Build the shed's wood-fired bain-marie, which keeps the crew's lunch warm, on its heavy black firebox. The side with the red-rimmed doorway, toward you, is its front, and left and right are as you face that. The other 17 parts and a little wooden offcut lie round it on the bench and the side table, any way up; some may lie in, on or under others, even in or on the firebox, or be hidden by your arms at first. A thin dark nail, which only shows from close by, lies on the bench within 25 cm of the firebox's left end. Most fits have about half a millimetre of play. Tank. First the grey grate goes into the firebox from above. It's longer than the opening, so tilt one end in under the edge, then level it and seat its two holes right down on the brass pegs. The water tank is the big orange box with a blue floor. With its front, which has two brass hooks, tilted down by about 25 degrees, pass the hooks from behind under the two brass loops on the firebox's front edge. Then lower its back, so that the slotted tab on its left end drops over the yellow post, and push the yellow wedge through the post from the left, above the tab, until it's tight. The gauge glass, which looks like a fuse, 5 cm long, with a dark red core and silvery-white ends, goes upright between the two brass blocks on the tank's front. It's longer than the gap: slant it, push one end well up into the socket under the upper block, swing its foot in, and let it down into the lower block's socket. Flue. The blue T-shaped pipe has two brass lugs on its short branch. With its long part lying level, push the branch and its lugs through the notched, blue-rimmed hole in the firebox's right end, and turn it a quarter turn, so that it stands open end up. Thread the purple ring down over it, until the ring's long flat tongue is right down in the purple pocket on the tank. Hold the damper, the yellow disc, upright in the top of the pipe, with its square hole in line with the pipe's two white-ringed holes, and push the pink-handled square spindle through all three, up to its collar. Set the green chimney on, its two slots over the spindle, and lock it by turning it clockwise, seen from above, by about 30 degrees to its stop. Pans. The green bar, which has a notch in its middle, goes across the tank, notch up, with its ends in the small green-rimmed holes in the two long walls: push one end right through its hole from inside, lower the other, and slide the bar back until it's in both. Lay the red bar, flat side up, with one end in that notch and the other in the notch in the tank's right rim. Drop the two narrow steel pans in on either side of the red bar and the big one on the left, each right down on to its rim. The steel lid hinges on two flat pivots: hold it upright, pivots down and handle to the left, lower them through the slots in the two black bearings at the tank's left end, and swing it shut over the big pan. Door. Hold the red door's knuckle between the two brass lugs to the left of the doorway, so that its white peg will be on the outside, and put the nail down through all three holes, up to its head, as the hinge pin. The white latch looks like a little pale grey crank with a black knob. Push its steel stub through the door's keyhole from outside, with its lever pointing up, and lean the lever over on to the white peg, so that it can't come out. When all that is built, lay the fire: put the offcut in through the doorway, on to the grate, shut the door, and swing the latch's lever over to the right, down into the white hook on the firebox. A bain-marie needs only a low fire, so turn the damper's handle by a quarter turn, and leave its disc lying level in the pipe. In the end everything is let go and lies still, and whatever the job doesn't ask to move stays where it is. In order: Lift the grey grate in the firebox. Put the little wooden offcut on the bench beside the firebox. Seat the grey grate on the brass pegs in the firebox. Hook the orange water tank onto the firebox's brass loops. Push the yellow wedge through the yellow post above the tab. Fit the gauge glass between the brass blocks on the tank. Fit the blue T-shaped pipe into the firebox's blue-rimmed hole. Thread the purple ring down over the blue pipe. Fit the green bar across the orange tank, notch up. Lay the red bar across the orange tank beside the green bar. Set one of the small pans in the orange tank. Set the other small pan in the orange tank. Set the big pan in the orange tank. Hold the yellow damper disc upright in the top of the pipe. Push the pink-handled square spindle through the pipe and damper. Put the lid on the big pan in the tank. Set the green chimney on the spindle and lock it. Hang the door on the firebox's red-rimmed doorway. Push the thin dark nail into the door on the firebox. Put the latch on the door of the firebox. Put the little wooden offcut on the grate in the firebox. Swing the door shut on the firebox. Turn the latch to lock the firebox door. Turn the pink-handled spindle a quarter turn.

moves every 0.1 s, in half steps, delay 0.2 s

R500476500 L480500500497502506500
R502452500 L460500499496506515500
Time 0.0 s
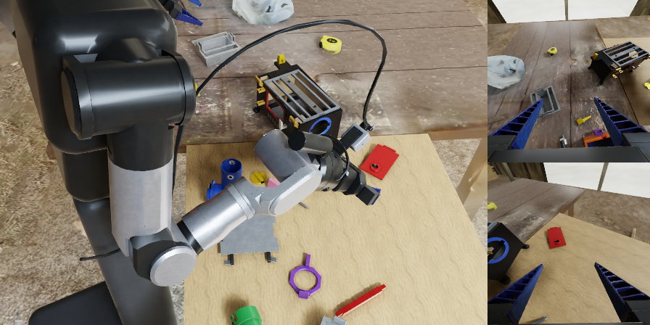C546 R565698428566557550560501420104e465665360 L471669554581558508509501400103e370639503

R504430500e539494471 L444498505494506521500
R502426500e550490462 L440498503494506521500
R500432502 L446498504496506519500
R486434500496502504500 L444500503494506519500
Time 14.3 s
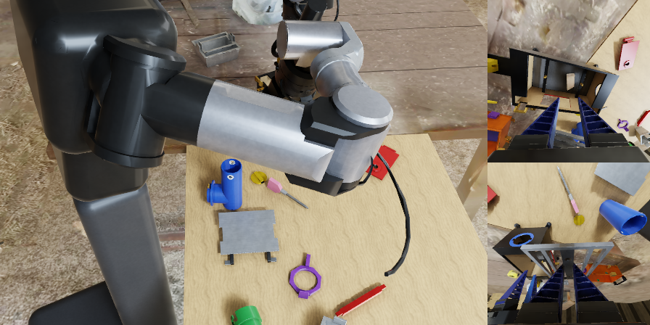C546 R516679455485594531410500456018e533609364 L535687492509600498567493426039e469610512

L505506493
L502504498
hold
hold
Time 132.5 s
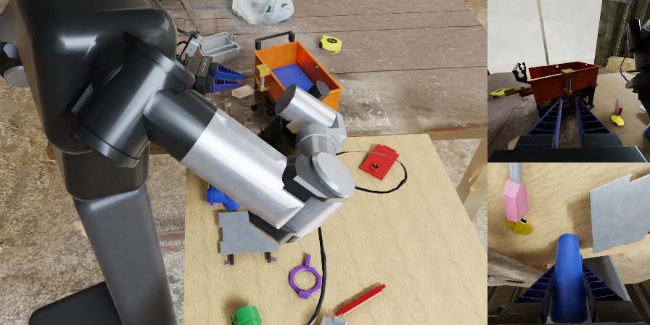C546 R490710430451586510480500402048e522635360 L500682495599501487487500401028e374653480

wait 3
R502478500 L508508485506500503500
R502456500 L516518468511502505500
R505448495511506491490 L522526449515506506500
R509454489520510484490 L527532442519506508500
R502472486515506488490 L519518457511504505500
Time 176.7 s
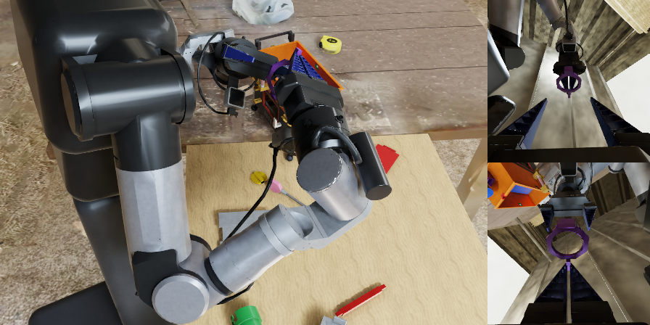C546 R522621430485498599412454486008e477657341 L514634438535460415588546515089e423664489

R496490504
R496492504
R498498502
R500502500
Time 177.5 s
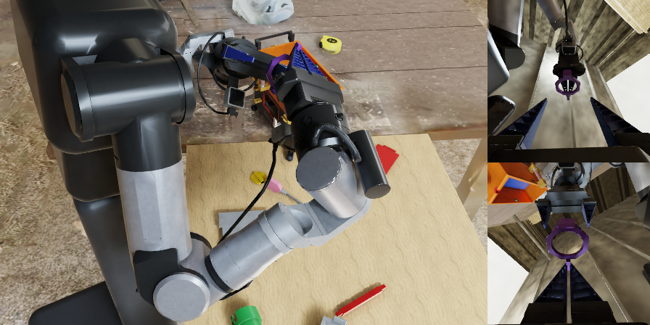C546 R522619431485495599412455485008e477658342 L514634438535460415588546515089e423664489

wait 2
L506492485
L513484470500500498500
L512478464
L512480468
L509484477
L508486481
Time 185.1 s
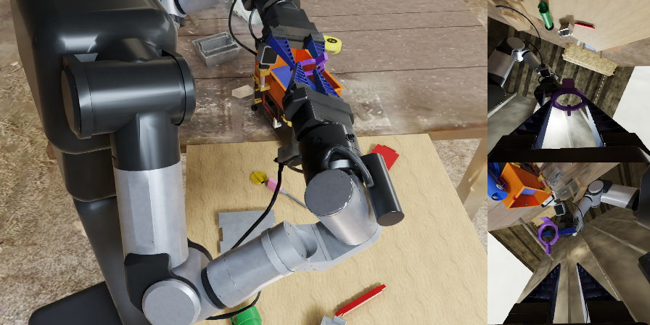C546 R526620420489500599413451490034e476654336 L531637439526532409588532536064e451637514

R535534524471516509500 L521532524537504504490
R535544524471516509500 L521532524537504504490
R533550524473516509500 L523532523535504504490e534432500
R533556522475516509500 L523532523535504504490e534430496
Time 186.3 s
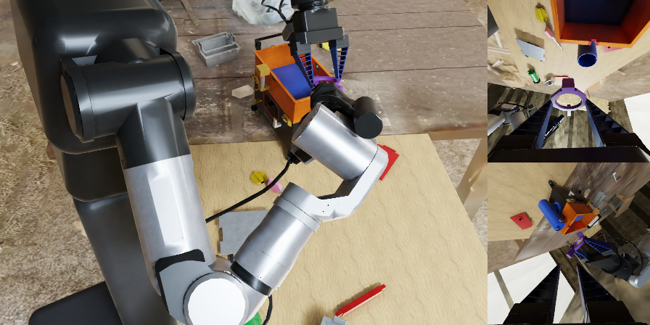C546 R545647431514549586429445543034e489643327 L543655452515583446590512542064e469606512

R515544510489508505500 L519550522533504504490e531468456
R507526507494504503500 L518552518530504502490e529470456
R502506504 L516546520526504501490
L512538513520502502490
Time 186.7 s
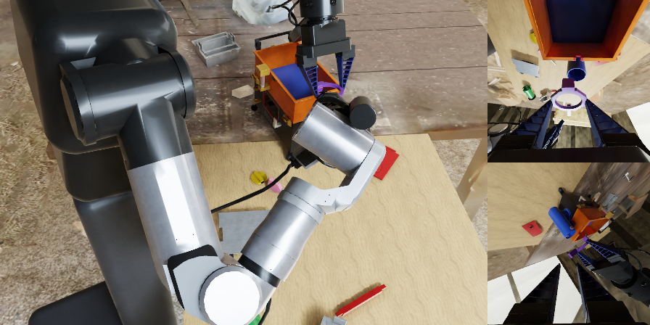C546 R548656433516556581433446551034e491643329 L546664456512592463591505541064e475602505

L509526509514500502490
L503522506506500501490
L500520504
L498520502e502494496
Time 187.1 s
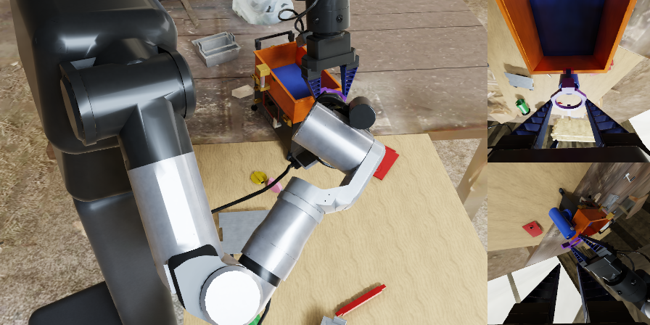C546 R548657433516556581433446551034e492644329 L548671458511596475591500540064e478601499

L498518500502500502490e503492494
L501512508
L500512502
L500512500
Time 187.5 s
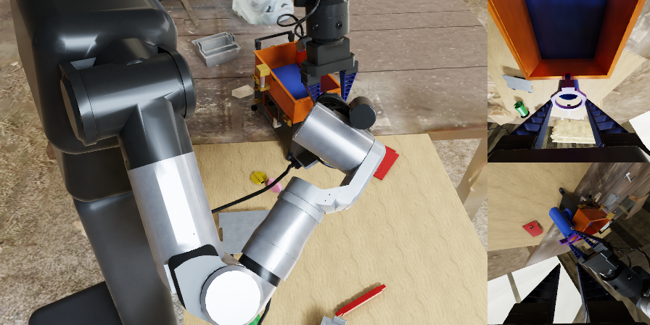C546 R548657433517556581433447551034e492644329 L548674459510597476591500540064e478600498

L498514500
L498510500
L498504500
L500500498
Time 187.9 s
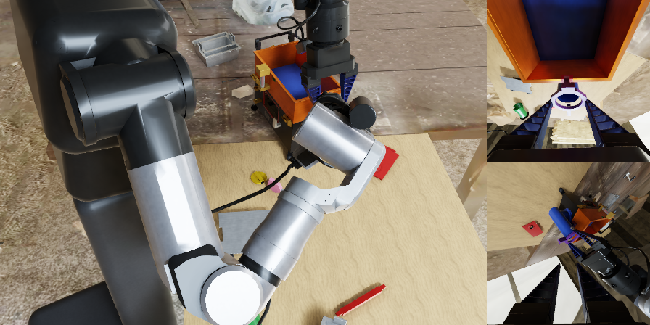C546 R548657433517556581433446551034e492644329 L549676459511597477592500540064e478601498

Le502490498
Le502490498
L500498504
hold
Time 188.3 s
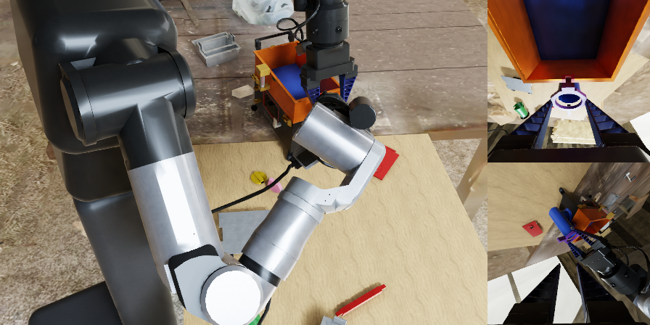C546 R548657433517556581433446551034e492644329 L548677458510597476592501540064e479601497

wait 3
L500502500
L500506500498500498490
L500506498
L498504500
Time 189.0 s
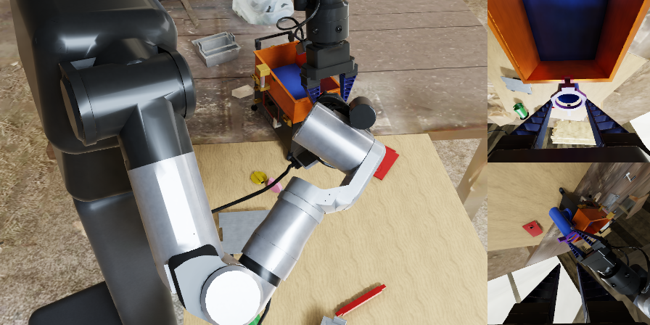C546 R548657433517556581433446551034e492644329 L549676458511597476592500540064e479600497

hold
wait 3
L500506500
L500510500
L500512500
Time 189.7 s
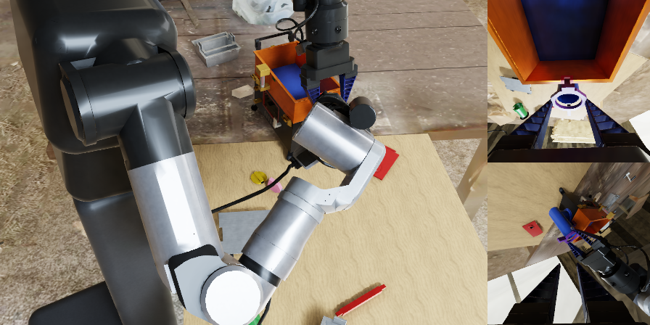C546 R548657433517556581433446551034e492644329 L549677458511596476592500540064e478600498

L500510500
L500508500
L500506498
L500506498
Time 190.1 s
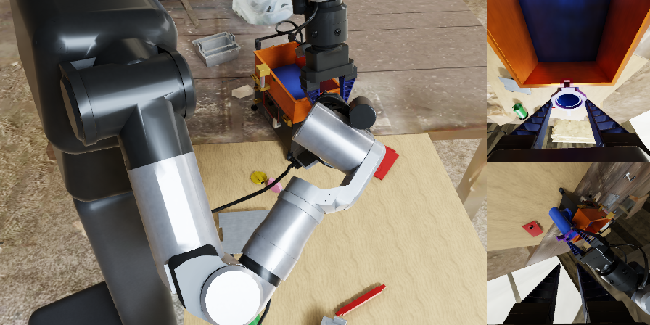C546 R548657433517556581433446551034e492644329 L549678459511596476591500540064e478601498

L500504498
hold
hold
hold
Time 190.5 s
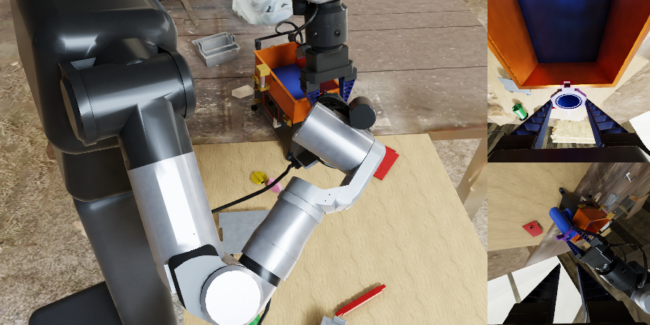C546 R548657433517556581433446551034e492644329 L549679459511596476592500540064e478602498

L500504498498500500490
L500506498496500498490
L500506498494500499490
L500504498494500497490
L500504498
L500506498
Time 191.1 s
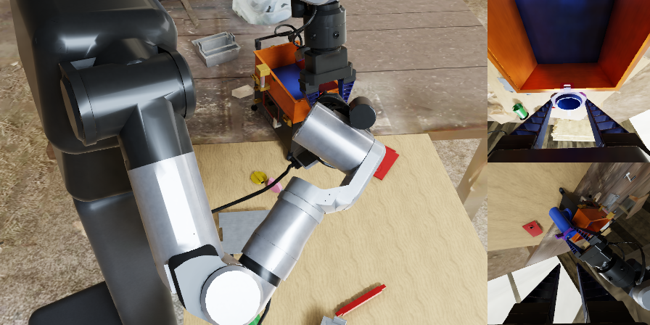C546 R548657433517556581433446551034e492644329 L549680459512596473592500540064e478603499

L500504500
L500506500
L500506500
L500506498
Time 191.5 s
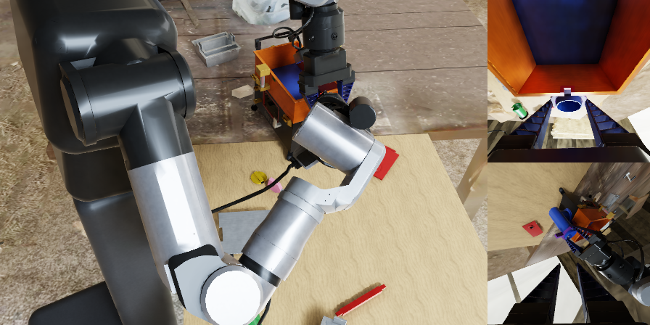C546 R548657433517556581433446551034e492644329 L549681459513595472591500540064e477604500

L500508498
L500508498
L502510498
L502508498
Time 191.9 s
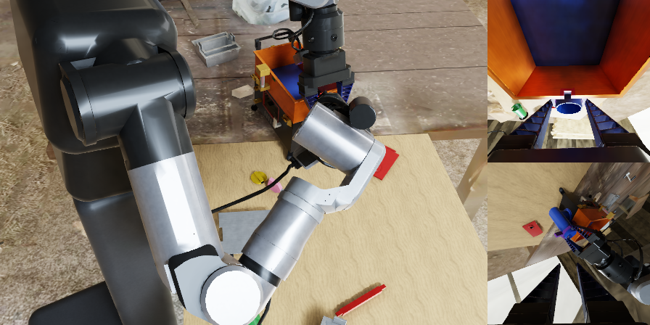C546 R548657433517556581433446551034e492644329 L548683459512595472591500541064e477604500

L502508498
L502506498
L502508498
L502506498
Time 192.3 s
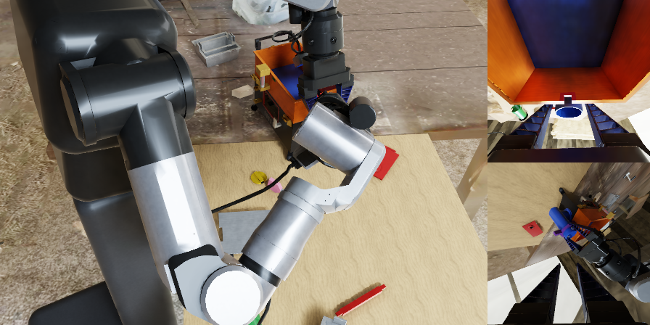C546 R548657433517556581433446551034e492644329 L548684459512595472591500540064e477605500

L502504498
L502504498496500498490
L502506498
L500500500500500500490
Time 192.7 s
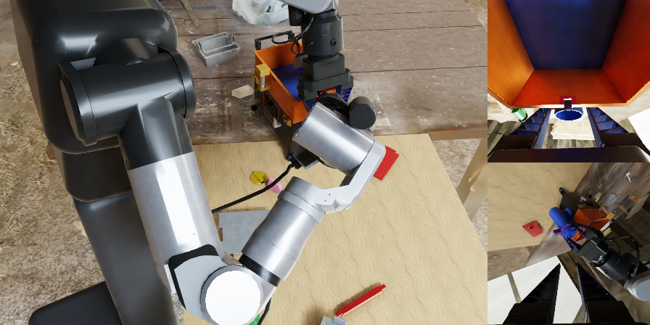C546 R548657433517556581433446551034e492644329 L548685459512595472592500540064e477606500

hold
hold
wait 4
L500500500498500500519
L500500500498500500519
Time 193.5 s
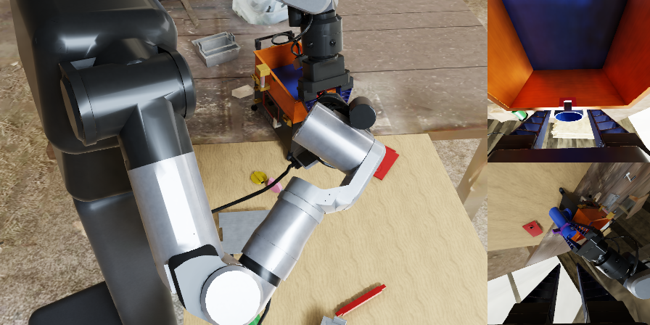C546 R548657433517556581433446551034e492644329 L548686459513595471592500540064e477606500

L500500500500500500516
hold
hold
hold
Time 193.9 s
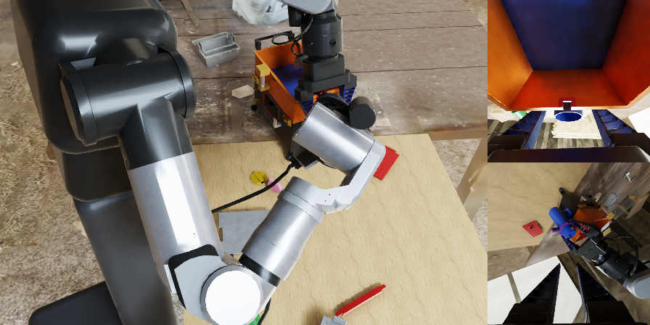C546 R548657433517556581433446551034e492644330 L548686459513595471592500540081e477606500

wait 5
R501498524503498510500 L497478506
R502498548508494517500 L495456513
R503500564512492519500 L487444524498494500500
R506502568512494521500 L473448529498492502500
R505500562510494519500 L469458530500494504500
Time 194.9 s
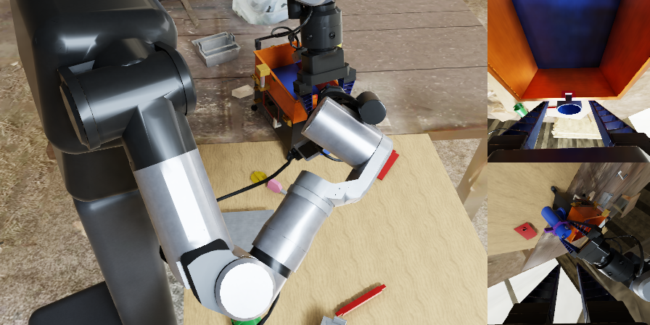C546 R548656438512554583435441548034e495644333 L547682460512595471592500540082e476604502

R505498562510494519500 L463466529501490506460
R504500568511494523500 L452474536501486508460
R504500570511494523500 L446478541501484508470
R504500570511494523500 L444482539499484510489
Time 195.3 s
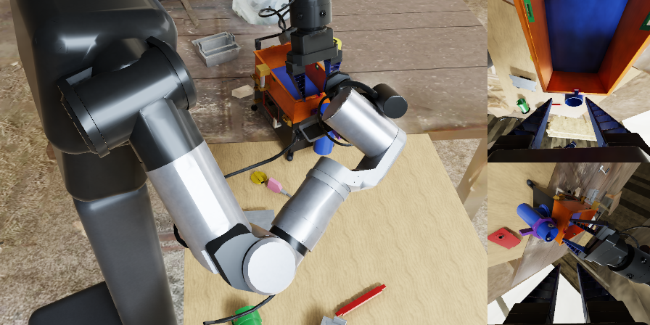C546 R550656453499547588444427539034e503647345 L540673467511595472587504548059e470598512

R504500570511492523500 L442484541499484510500
R506502568511492521500 L442486541501484510500
R508502568511494521500 L440488541501484510500e456468533
R506500566511494523500 L440492541501484510500e455468531
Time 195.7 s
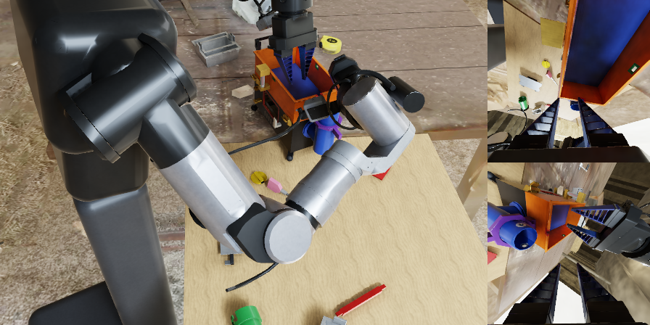C546 R550656466489540591454417531034e509648357 L530669475508596473581509558039e463594520

R505500564511494521500 L445490545501484510500
R504500552510496517500 L442494541501484510500
R503500542508496515500 L441498543501482512500
R502498536506496513500 L438500541501482512500
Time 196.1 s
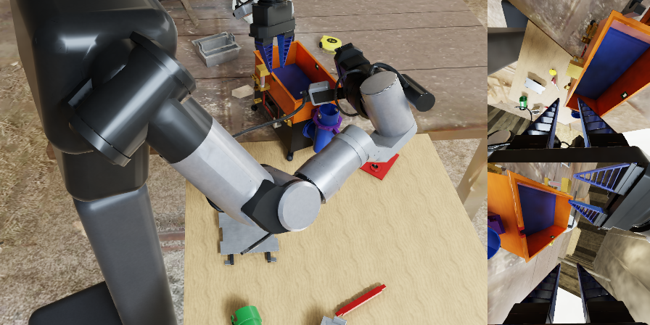C546 R552656480479530593466409521034e513647371 L518666483504596474573515567039e453588527

R504498520503498506500 L441502543501482512500
R502500504 L441506543501482512500
R502502498 L441508543501482512500
L440508541501484512500
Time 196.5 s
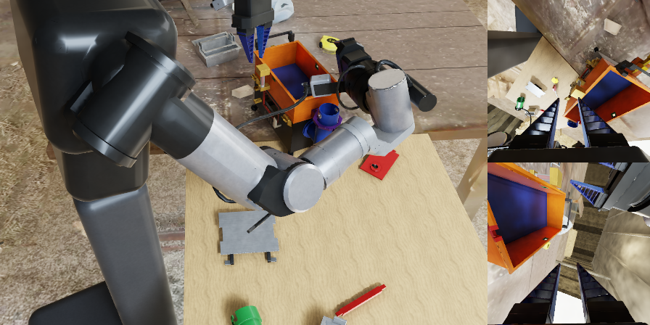C546 R552656488475524594473405517034e514645379 L505666493500597476560520578039e442585533

L440510541501482512500
L440510541501482510500
L439512543501482512500e455484507
L438514541501482512500e458484505
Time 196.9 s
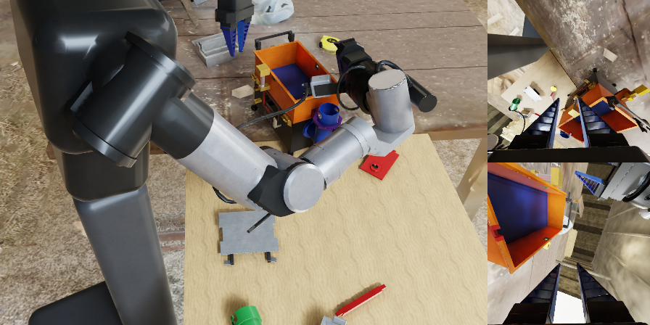C546 R552656488475524594472405517034e514645379 L493667502495597477548523585039e433584536

L445510543503482510500
L444510541503482512500
L440514541501484512500
L440516541501484512500
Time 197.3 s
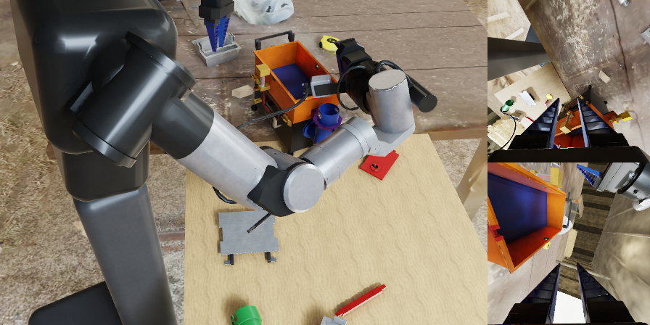C546 R552656488475524594473405517034e514645379 L482669510491597477536525590039e424581537

L440518541503482512500
L442518541503482512500
L440518541503482512500
L443518543503482512500
